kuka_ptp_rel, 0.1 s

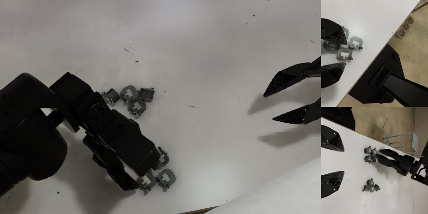R joints -25 -77 46 -107 -38 -4 61, 335 -191 148, -7 81 -58, 100 9 0, 41. L joints -41 45 -64 -112 -11 6 -85, 270 60 51, -38 -30 -88, -61 80 -1, 38. Camera 149 51 827, 31 -6 -95, -19 -98 0

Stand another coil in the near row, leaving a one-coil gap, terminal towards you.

R: GRIP(41.3)
L: PTP_REL {A1 -2.60, A2 -1.73, A3 -1.05, A4 2.56, A5 -3.06, A6 -5.56, A7 -1.17}
L: GRIP(37.9)
